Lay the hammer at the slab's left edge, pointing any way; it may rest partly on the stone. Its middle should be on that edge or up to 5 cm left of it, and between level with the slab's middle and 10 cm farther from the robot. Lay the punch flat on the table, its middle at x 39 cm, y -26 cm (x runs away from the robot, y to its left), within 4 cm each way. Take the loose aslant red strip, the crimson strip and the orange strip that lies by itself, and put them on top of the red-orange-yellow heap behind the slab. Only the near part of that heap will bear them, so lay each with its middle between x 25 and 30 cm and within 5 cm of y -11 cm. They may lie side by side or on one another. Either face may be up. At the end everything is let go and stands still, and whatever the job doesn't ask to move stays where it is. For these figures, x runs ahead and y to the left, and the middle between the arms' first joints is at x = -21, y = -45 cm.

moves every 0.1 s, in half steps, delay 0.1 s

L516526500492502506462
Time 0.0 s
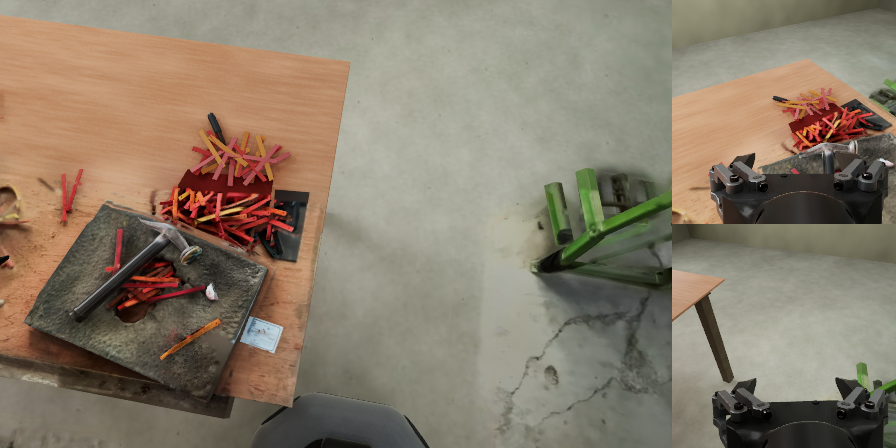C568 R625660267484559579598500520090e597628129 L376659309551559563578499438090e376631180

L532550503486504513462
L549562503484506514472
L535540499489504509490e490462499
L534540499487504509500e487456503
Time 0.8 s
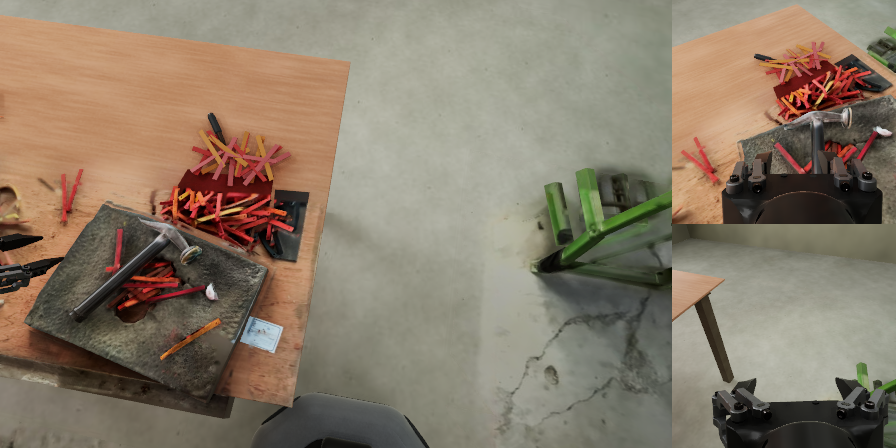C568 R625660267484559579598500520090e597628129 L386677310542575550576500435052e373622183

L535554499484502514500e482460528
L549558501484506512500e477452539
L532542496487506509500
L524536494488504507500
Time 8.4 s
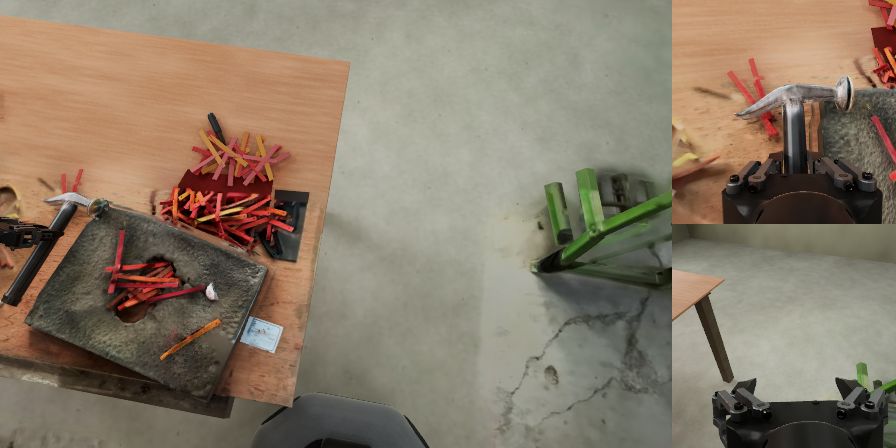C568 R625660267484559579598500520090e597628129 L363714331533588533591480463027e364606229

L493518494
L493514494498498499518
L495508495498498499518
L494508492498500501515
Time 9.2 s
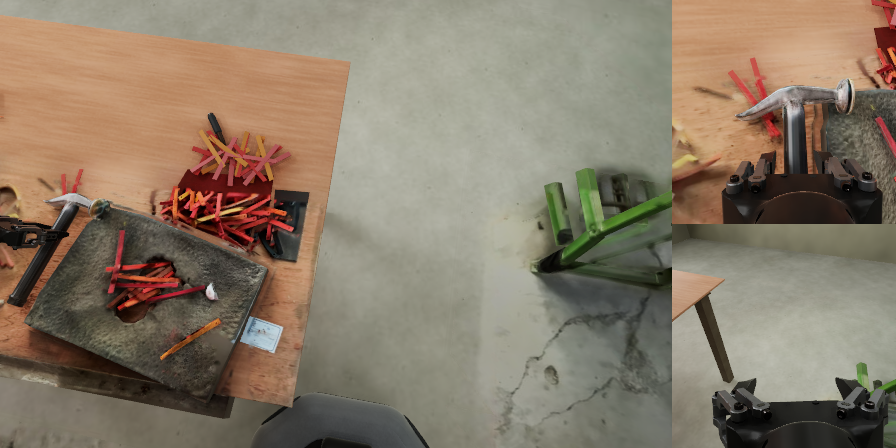C568 R625660267484559579598500520090e597628129 L363716331534588533590479463043e364606231

L496506493
L499504498
L499502498
hold
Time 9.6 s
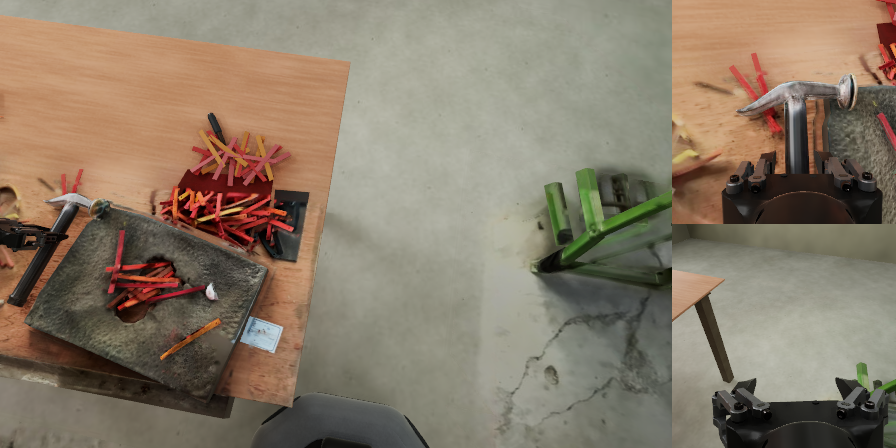C568 R625660267484559579598500520090e597628129 L363717331533589532591479463043e364606231

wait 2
L509454496502506501500
L517410492501512502500
L540418497508524500473
L563454490510536501473
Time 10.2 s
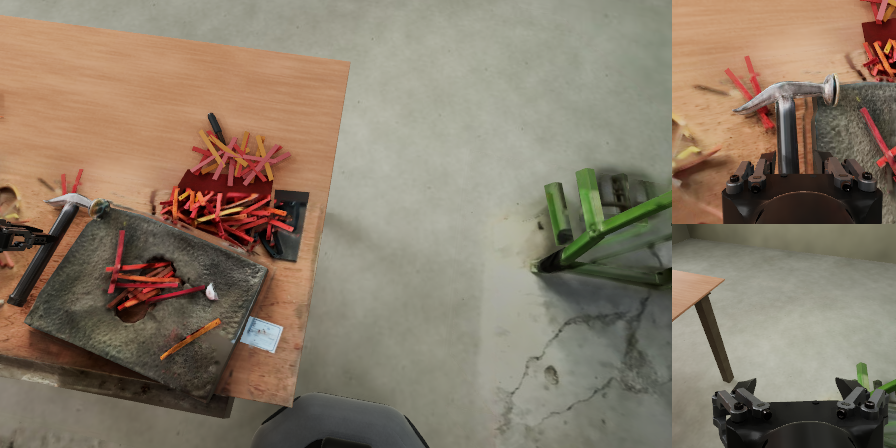C568 R625660267484559579598500520090e597628129 L363710327533590529590480460043e364606226

L567482477508538502481
L565484476508538502495
L566490473508540502500
L566494473508540502500
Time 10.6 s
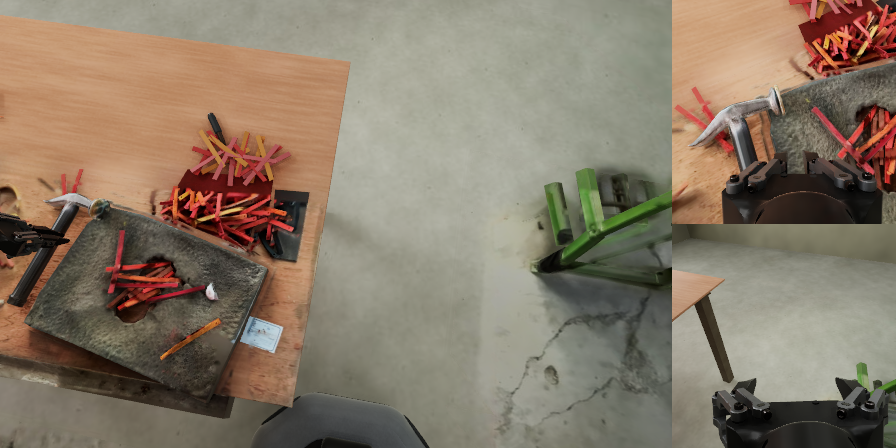C568 R625660267484559579598500520090e597628129 L374704324539589525576484437017e363606221

L564498470506538502500
L564498472506538502500
L564502470505540504500
L564502470505540504500
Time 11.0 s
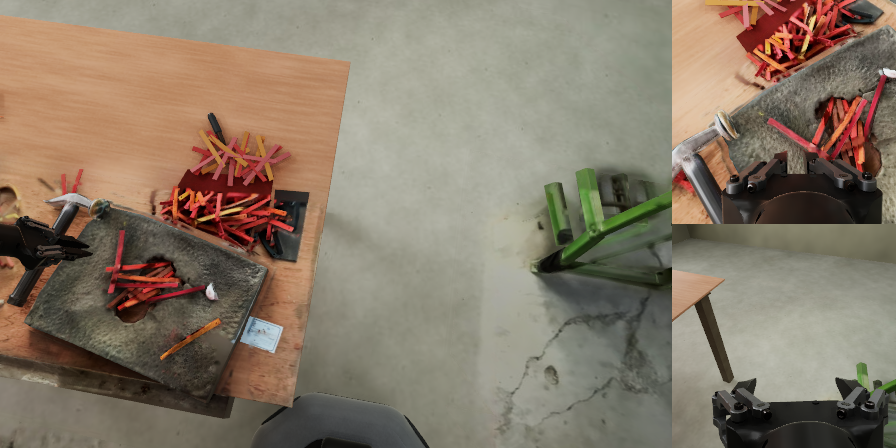C568 R625660267484559579598500520090e597628129 L388704317543589516553490416017e363605220

L566504471506540502500
L564506472506540502500
L540504482504524501500
L538504483504520501500
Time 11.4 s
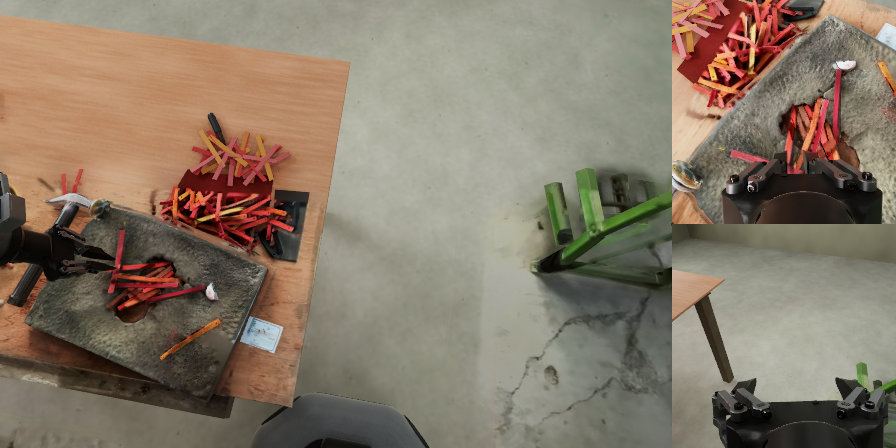C568 R625660267484559579598500520090e597628129 L399705311544590507529494404017e363605220

L538506482504524501500
L543506481504524501500
L524504488502514501500
L522502489500512500500
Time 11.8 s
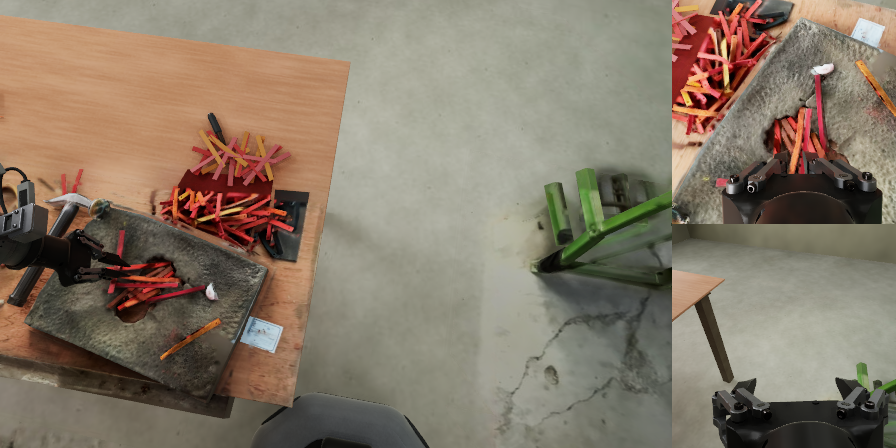C568 R625660267484559579598500520090e597628129 L406706308543590504515497401017e363605221

L522504489502514501500
L524502490502514501500e500508500
L520502489502510501500
L518500497502508499500
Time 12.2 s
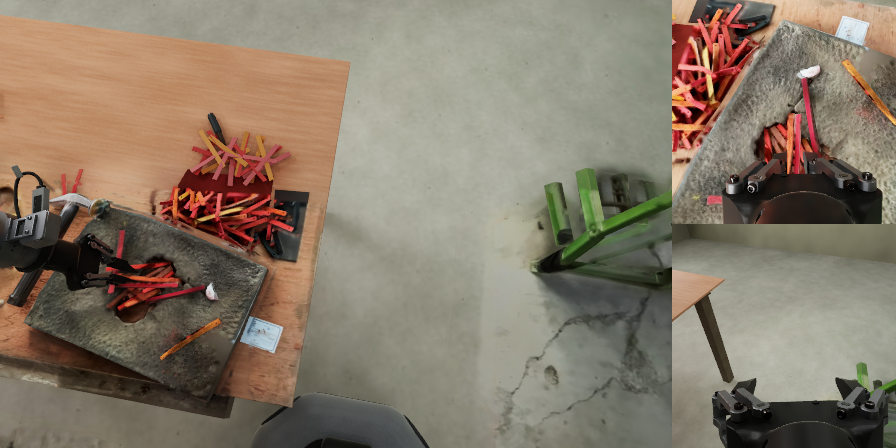C568 R625660267484559579598500520090e597628129 L408707306543591500507497400017e363606221

L516500496502508501500
L514500495502508501500
L518500495502508499500
L513500497502506501500
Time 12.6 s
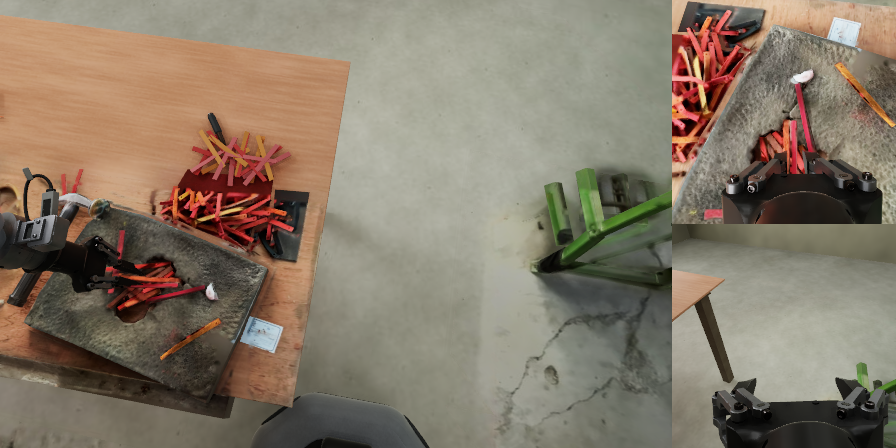C568 R625660267484559579598500520090e597628129 L411708305542591499502498400017e363606222

L509500498
L506498500
hold
hold
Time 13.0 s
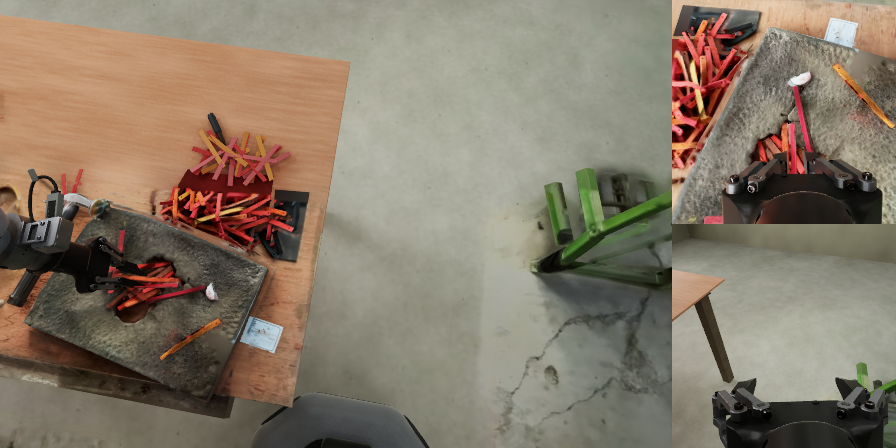C568 R625660267484559579598500520090e597628129 L412708304542591499499499400017e363606222

hold
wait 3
L519500497492492498500
L539502494482484497500
L550506491480482499500
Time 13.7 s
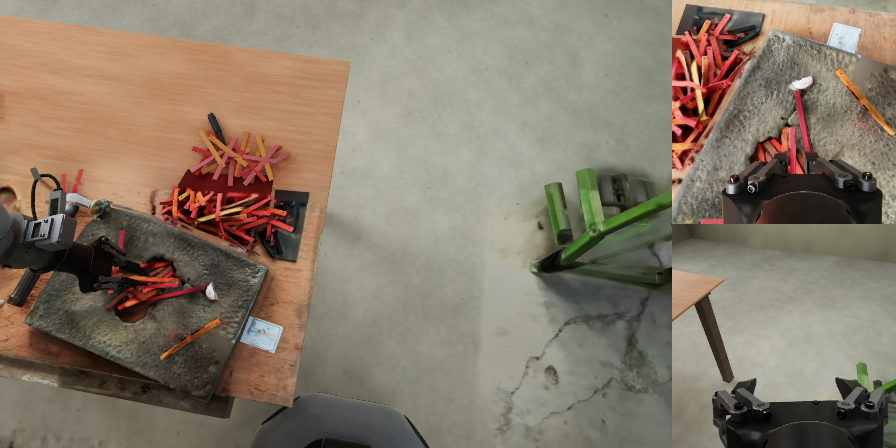C568 R625660267484559579598500520090e597628129 L415708304543590497504495400017e363606223

L547510488480482499500
L550524485484488498500
L551536487490492499500
L537536485494496500500
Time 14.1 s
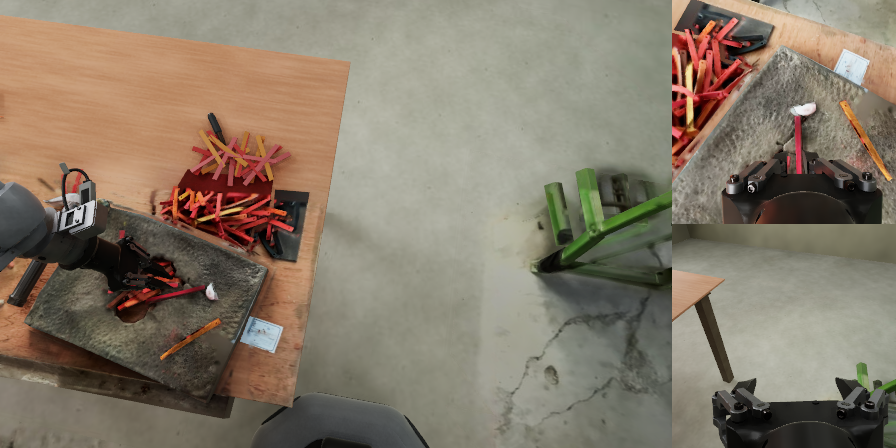C568 R625660267484559579598500520090e597628129 L424710304545589492515484402017e364606230

L520532489
L506526493
L502520494
L497514497
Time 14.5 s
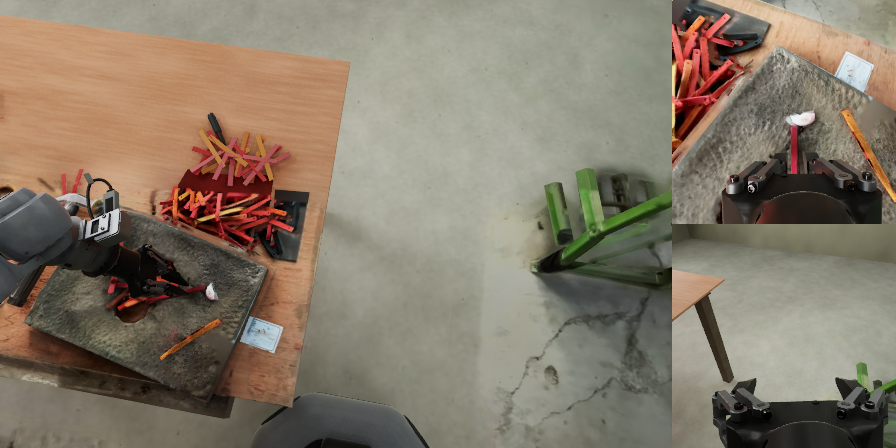C568 R625660267484559579598500520090e597628129 L429716302545589491516482403017e365606234

L497510497
L498506499500500500482
L498504499500500500482
L499504498498500499490
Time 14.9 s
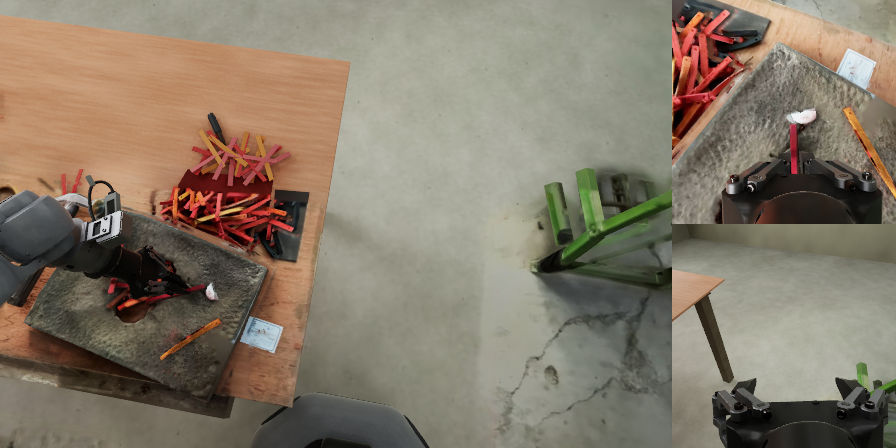C568 R625660267484559579598500520090e597628129 L429717302545589491516482403009e365606235

L499504498498500499492
L497502497500500500492
L497502497500500500492
L495500488
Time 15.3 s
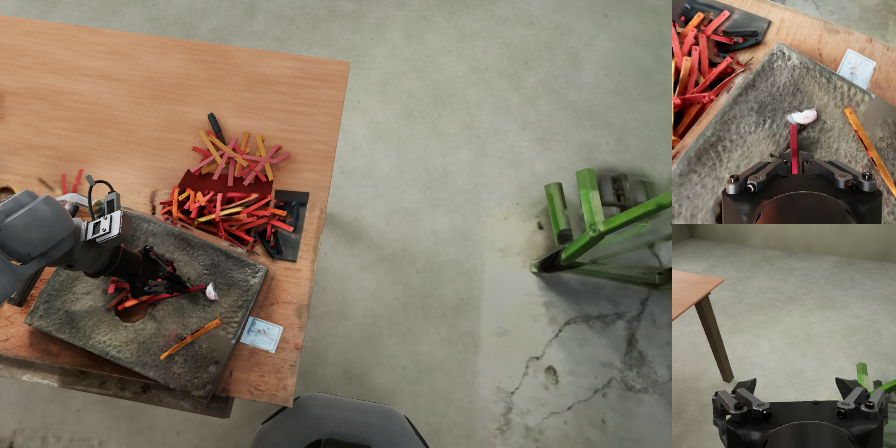C568 R625660267484559579598500520090e597628129 L429717302545589491516482403008e365606235

L493498481
L492498475
L494498476
L494486478
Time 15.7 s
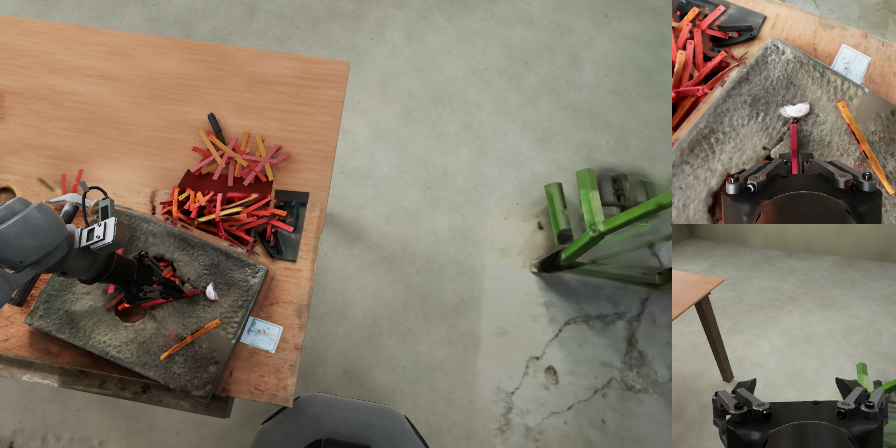C568 R625660267484559579598500520090e597628129 L427717299545589491517482403008e364606231

L495472480
L503450503
L510434524
L508454525
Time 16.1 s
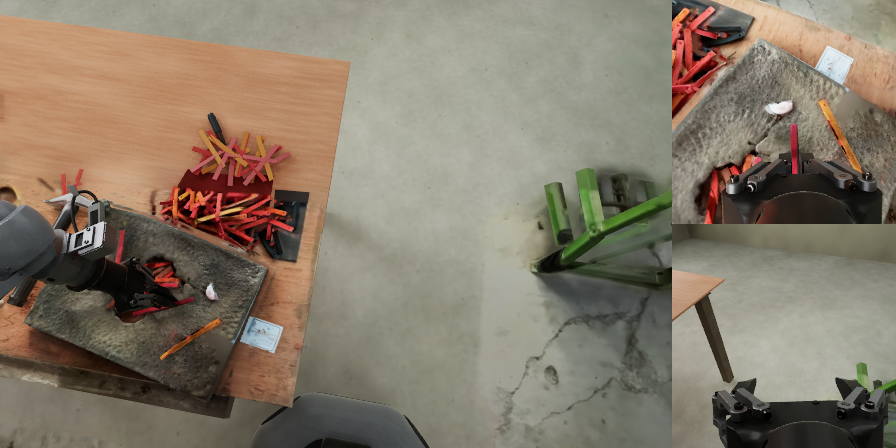C568 R625660267484559579598500520090e597628129 L427711295545589489516480403008e364606226

L505482514
L501496502
L501496502
L501496504
L501496504
L501496502
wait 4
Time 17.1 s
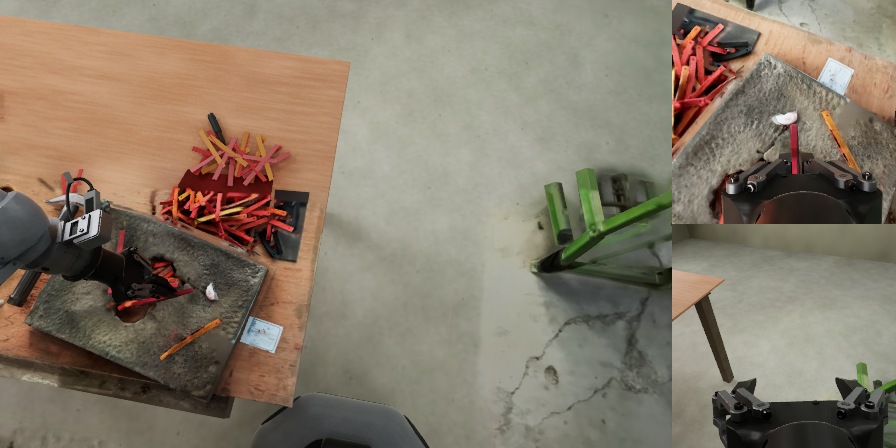C568 R625660267484559579598500520090e597628129 L427707298545589491516481403008e364606227

L508496529501498504492
L517494559504496507492
L523490575509496507492
L510494546505496505492
L510496546503496505492
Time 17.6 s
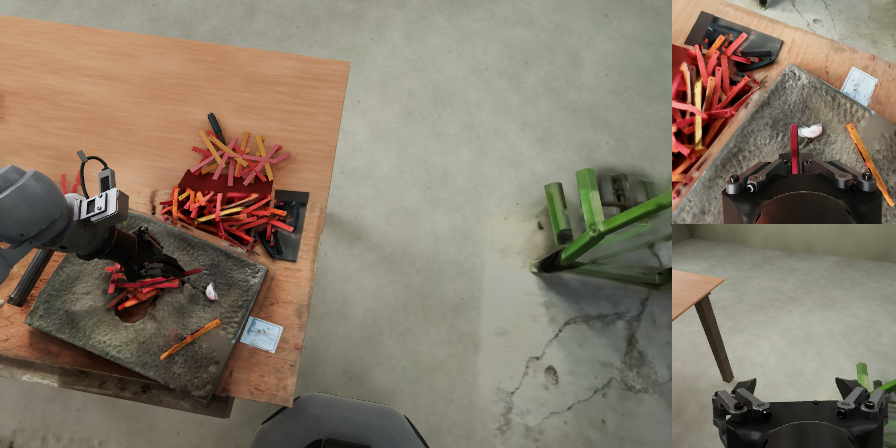C568 R625660267484559579598500520090e597628129 L431706308541591494519485403008e365606234

L516498563504494507492
L521496574506494508492
L511496549505496504492
L509500548505496505492
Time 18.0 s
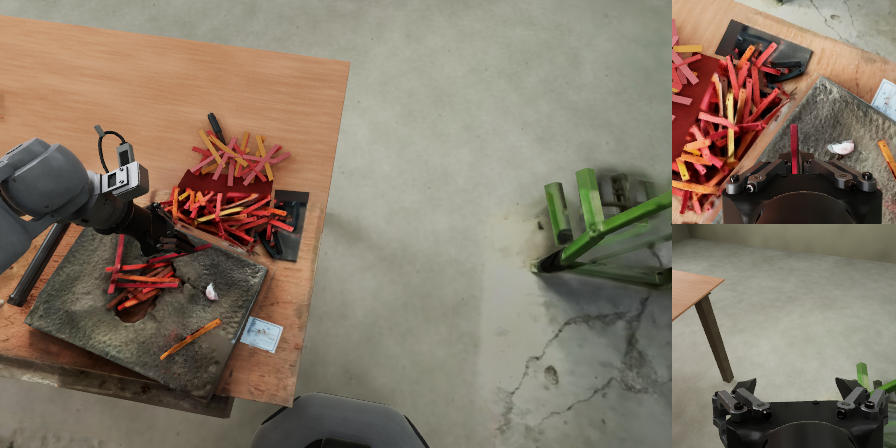C568 R625660267484559579598500520090e597628129 L434705319537593498523489403008e367605244

L514504562504494507492
L523502573506496508492
L510502546503496505492
L511510544503496505492
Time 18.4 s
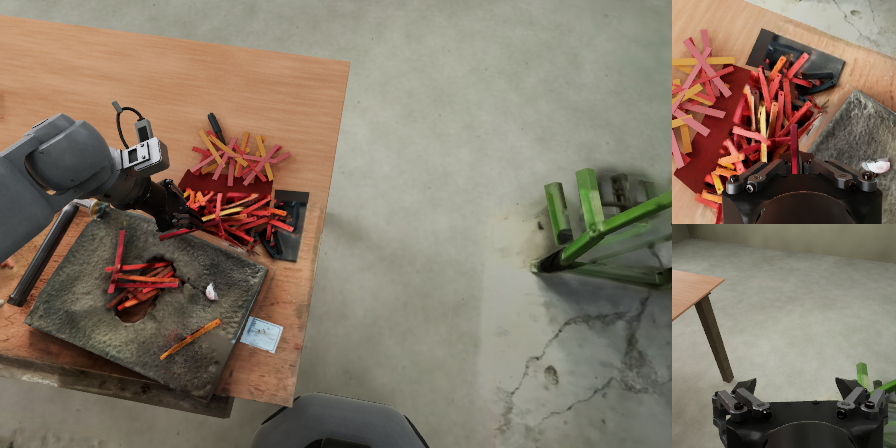C568 R625660267484559579598500520090e597628129 L437705331533594503527494404008e371605254

L513518560504494507492
L520518564504494507492
L511514544503496505492
L504522530e520488534
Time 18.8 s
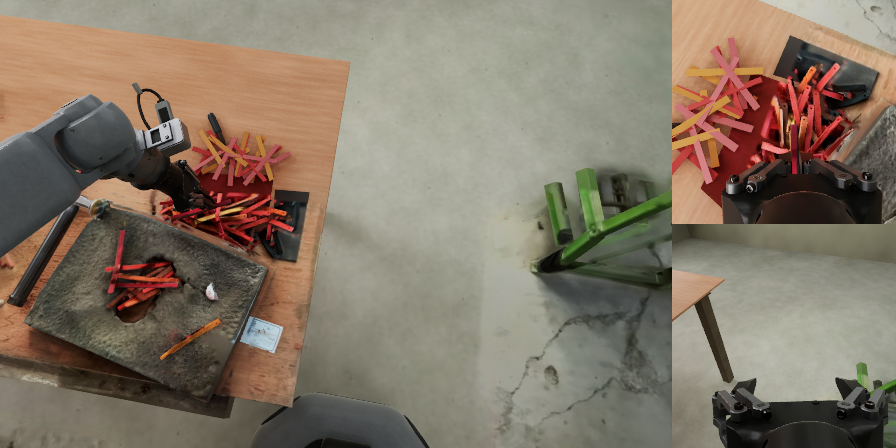C568 R625660267484559579598500520090e597628129 L440707341529596506530497405008e375605262

L503528526e522488533
L499526525501498504492
L500522521
L503520513
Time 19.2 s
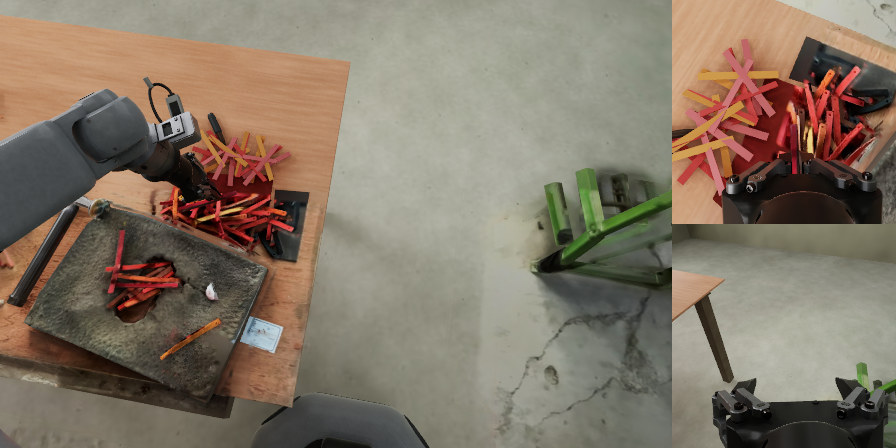C568 R625660267484559579598500520090e597628129 L442711347527596508531499405008e379604269

L499518510
L499514510
L500514508e512490516
L502512509e514486516
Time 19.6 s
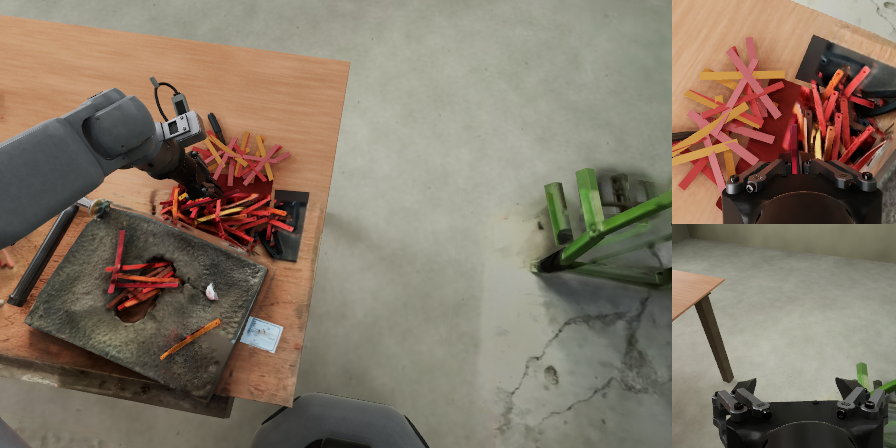C568 R625660267484559579598500520090e597628129 L443714349527596508531499405008e381605271

L497512510
L497510510
L496508505499498502514
L498506499499498502510
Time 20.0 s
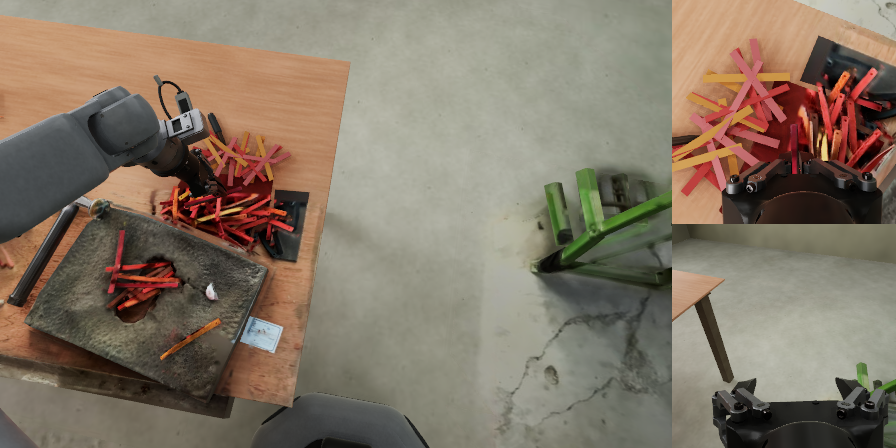C568 R625660267484559579598500520090e597628129 L443715351527596508531499405009e383603274

L499506498500500500507
L499506498
L499506498
L499504498
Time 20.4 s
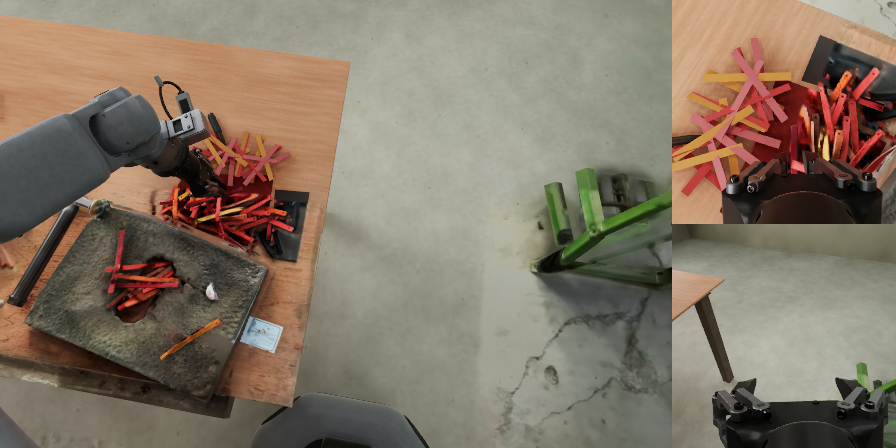C568 R625660267484559579598500520090e597628129 L443716352527596508531500405017e383603274

hold
hold
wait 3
L495468495499506498500
L492436490499510496500
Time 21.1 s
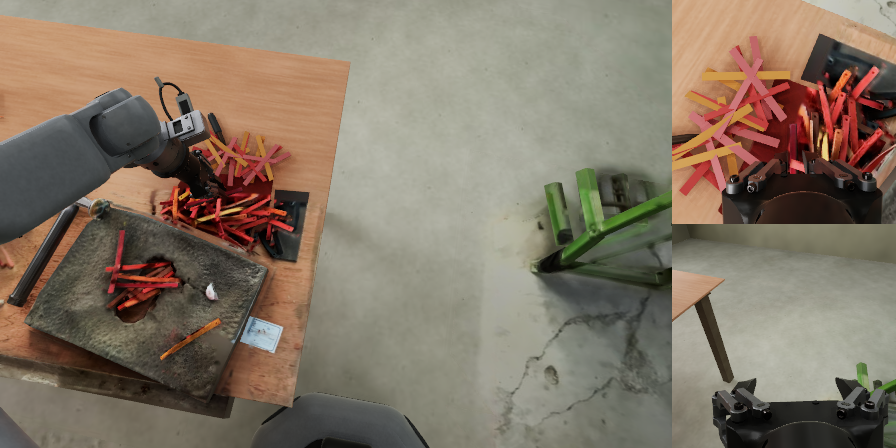C568 R625660267484559579598500520090e597628129 L443716351527596508532499405017e383603274

L482440476502510494500
L474464451500512494500
L468482441499512496500
L472486444500510494500
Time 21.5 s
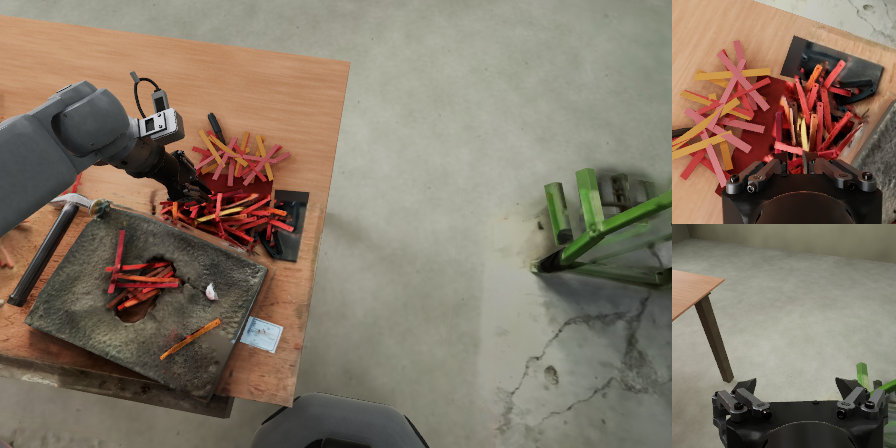C568 R625660267484559579598500520090e597628129 L437707344531595504523497403017e377601265

L473488441500512494500
L468492443500510494500
L470494442500510494500
L469498440500512494500
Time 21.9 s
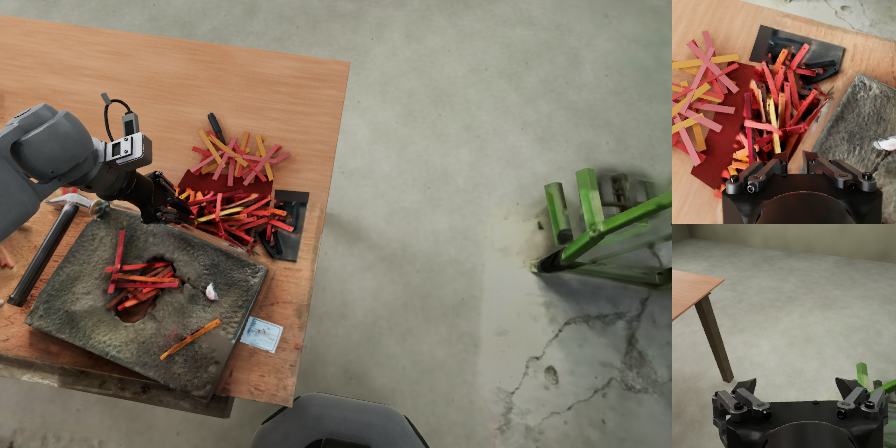C568 R625660267484559579598500520090e597628129 L432705333535594502517496401017e371602254

L472500443499510496500
L470502444499510496500
L472502444500512494500
L471504448500510494500
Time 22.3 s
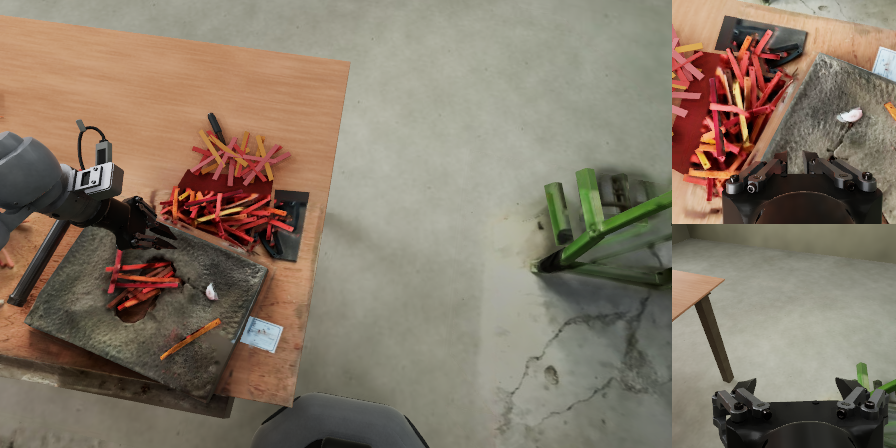C568 R625660267484559579598500520090e597628129 L425706321538593498508495400017e366604242

L484500469499506496500
L488500476499504498500
L486500475501506498500
L484502475
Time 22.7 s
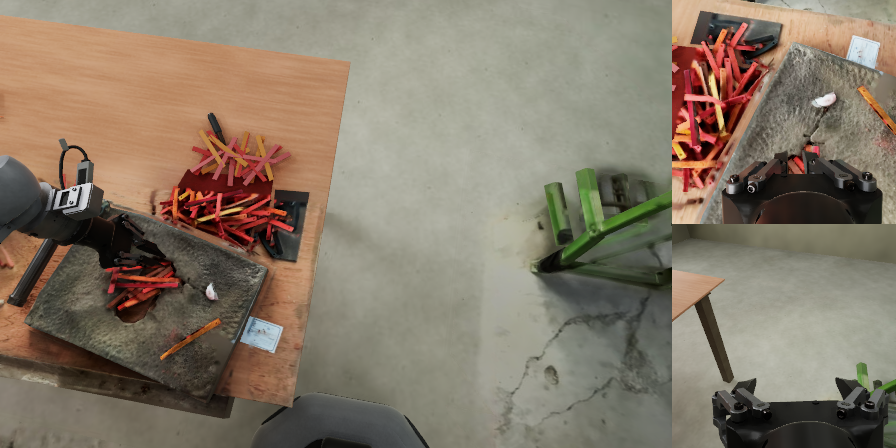C568 R625660267484559579598500520090e597628129 L420707313541591495503493400017e365606235

L491502481501504498500
L494500484
L494500486501504498500
L495500488
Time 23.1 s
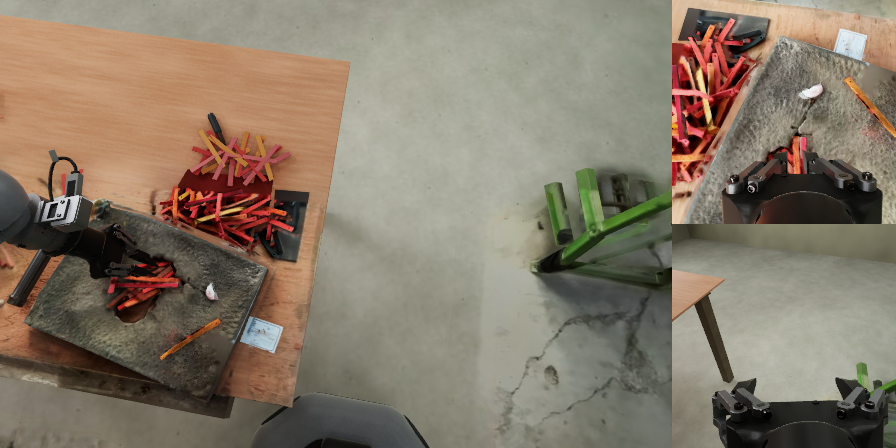C568 R625660267484559579598500520090e597628129 L417707308542591494500494400017e364607230

L495500488
L495502488500502500500
L497500489
L498500491500502500500
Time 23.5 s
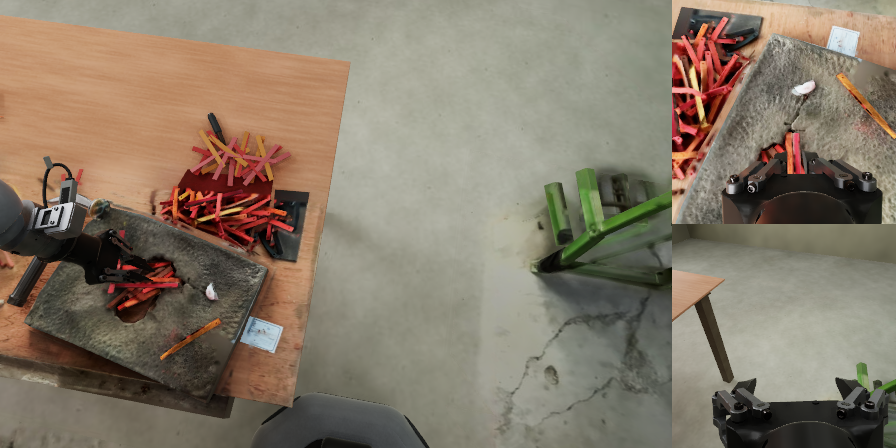C568 R625660267484559579598500520090e597628129 L416708306542591494499494400017e364608228

L499500496
hold
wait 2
L524516496502502499500
L548536492
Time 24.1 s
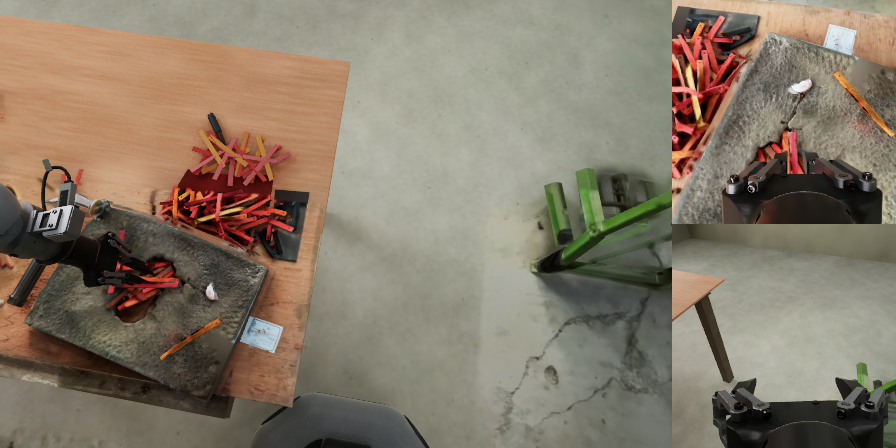C568 R625660267484559579598500520090e597628129 L416708306542591494499494400017e364608227

L544534485501502498500
L524526488
L512528495
L509524496
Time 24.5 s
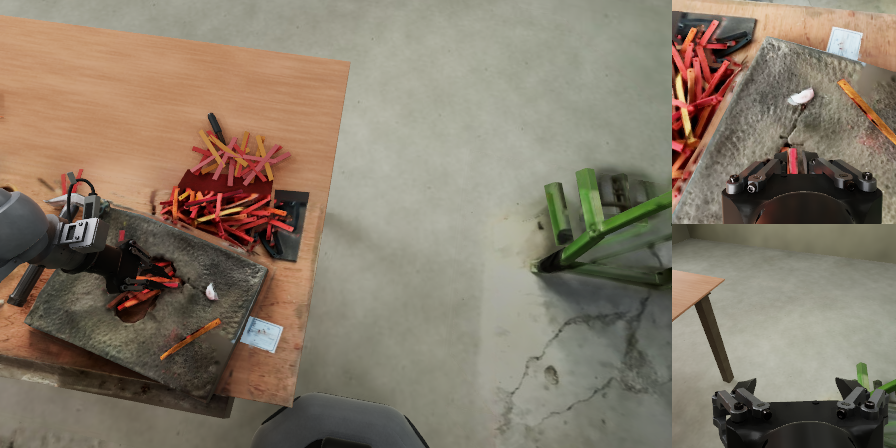C568 R625660267484559579598500520090e597628129 L422714304543590496498496400017e364607229

L503518497
L498512499
L498508499
L498504501499500502482
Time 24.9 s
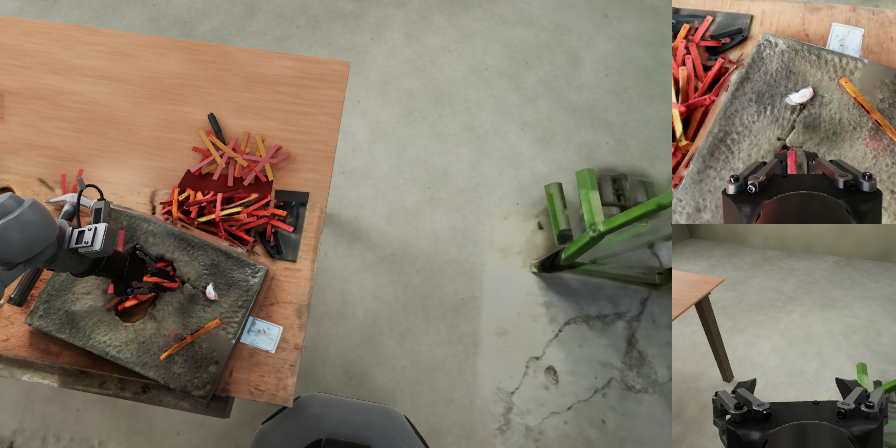C568 R625660267484559579598500520090e597628129 L423718304543590495498496400017e364606232

L499502502499500502482
L500502500500500500490
L500502500500500500492
L498502499500500500492
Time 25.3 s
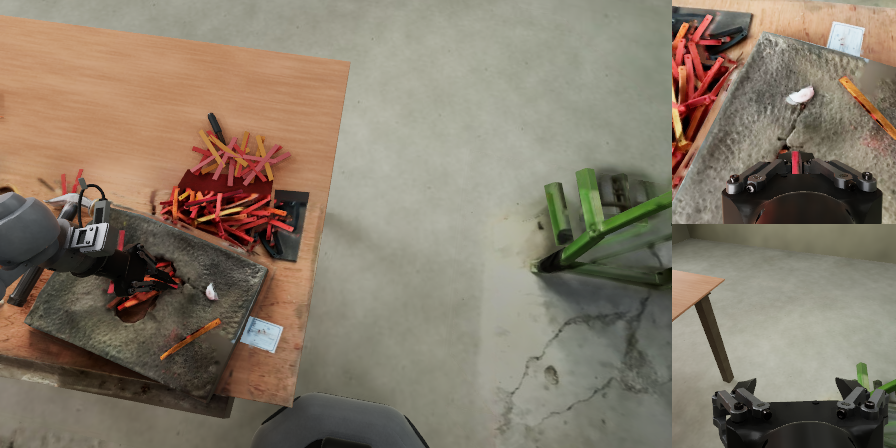C568 R625660267484559579598500520090e597628129 L423718304543590495497495400009e364606232

L498500499500500500492
L507498498
L516494496
L521492493
L524492494
L521480498
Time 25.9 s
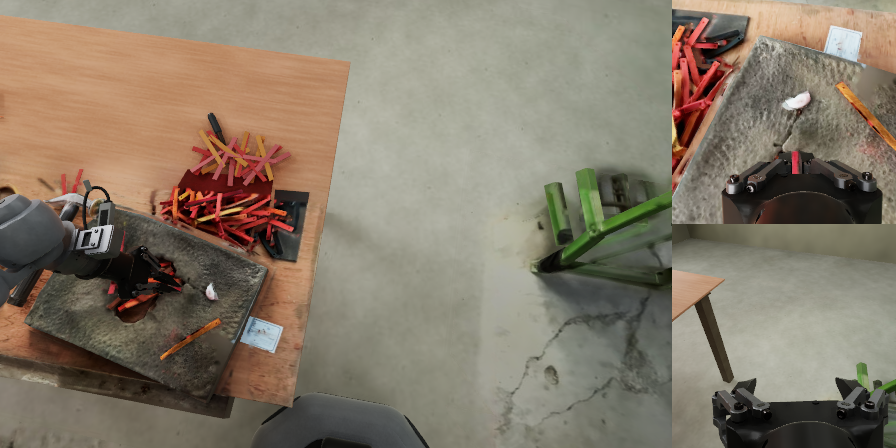C568 R625660267484559579598500520090e597628129 L425718303542590494498495400009e364606232

L521468500
L519448514
L519434522
L513454520
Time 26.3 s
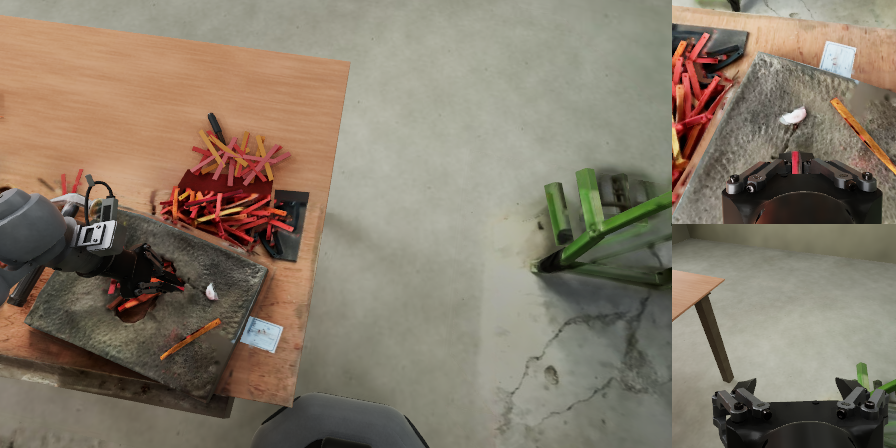C568 R625660267484559579598500520090e597628129 L428713302542590493498494400009e364607230

L508482510
L504496501
L503496503
L501496502
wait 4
L516496525502494501492
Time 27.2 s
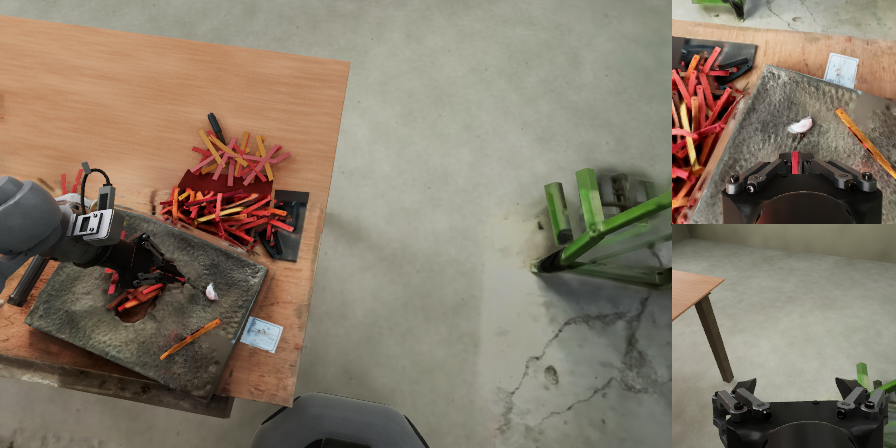C568 R625660267484559579598500520090e597628129 L430707304543590495497495400009e364607231

L532492550502488501492
L539492563501486502492
L534496563501486502492
L532496563502486501492
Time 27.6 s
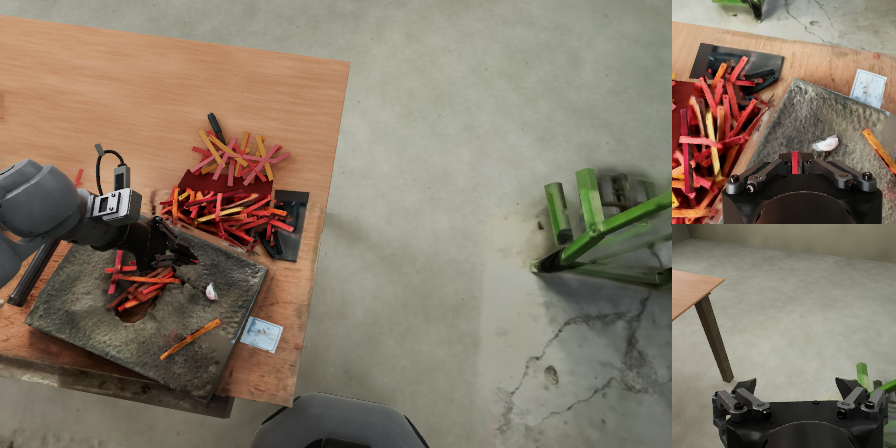C568 R625660267484559579598500520090e597628129 L435706312543590499505496400009e365605237

L530498562501486502492
L531504560501486502492
L535506562501486502492
L531508560499486502492
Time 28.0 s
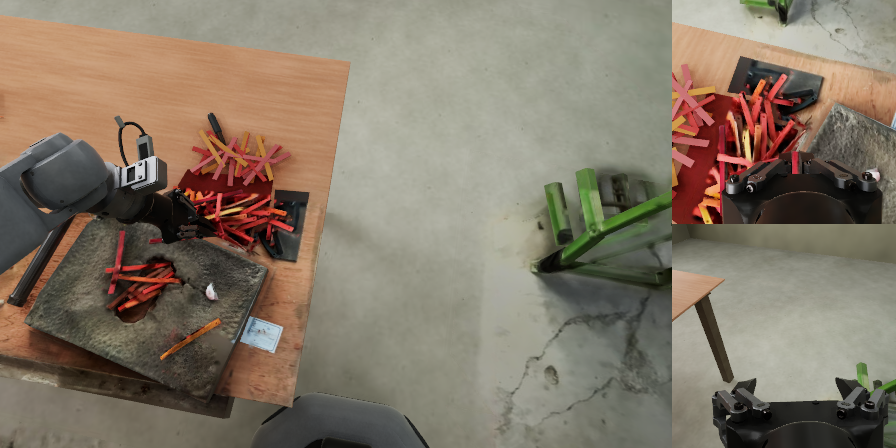C568 R625660267484559579598500520090e597628129 L444705327542591505517498401009e369602250

L533514561499486502492
L531520560501486502492
L529522552501488502492
L516516533499492502492
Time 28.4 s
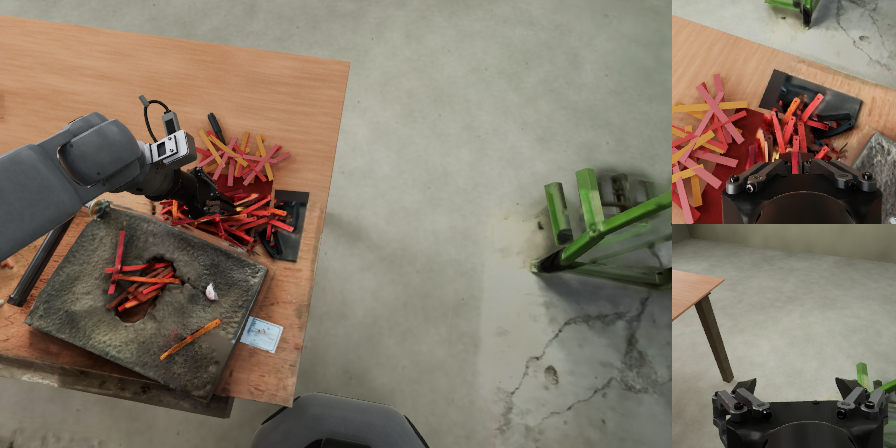C568 R625660267484559579598500520090e597628129 L452707340541591510527499404009e375601262

L510522524
L508526523500496500492
L509526519
L506522516e518492526
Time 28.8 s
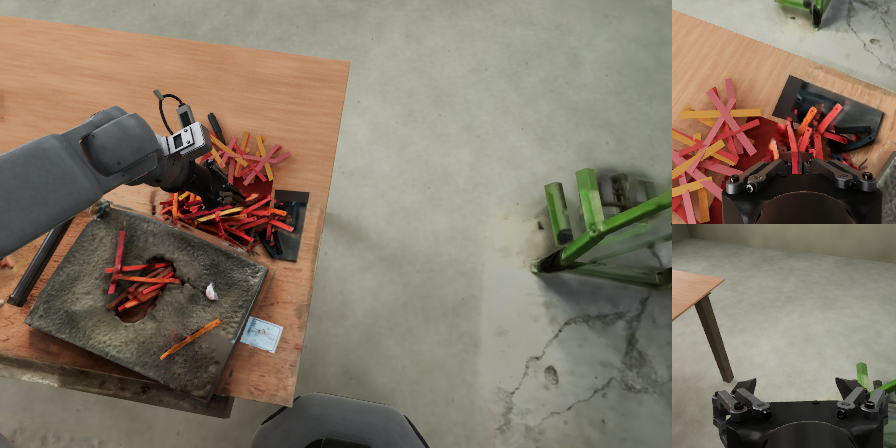C568 R625660267484559579598500520090e597628129 L455710345540591511530499405009e379602268

L505520514e518488524
L499516512
L499514510499498502492
L502512509
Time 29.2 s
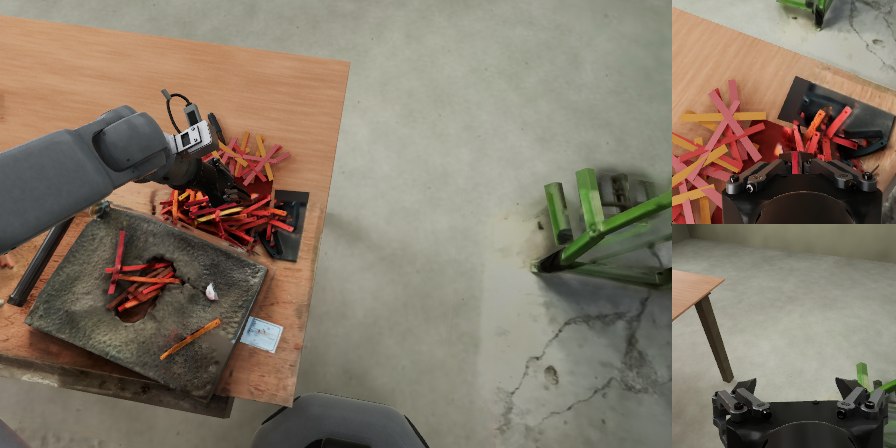C568 R625660267484559579598500520090e597628129 L456713348540591512530499405009e382601272

L503514505
L502514509
L502512507
L499506504500498500515
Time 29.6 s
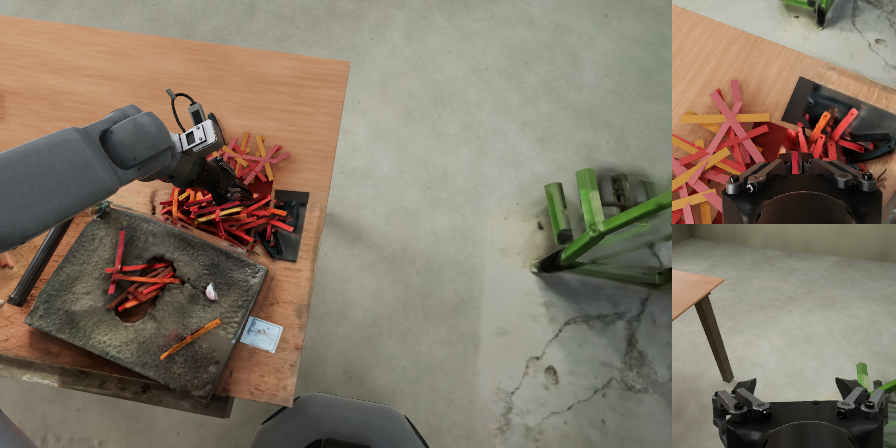C568 R625660267484559579598500520090e597628129 L457715349540591512531499405009e383602274

L498504501500498500515e503492503
L498504499500500500512e503492503
L498504499
hold
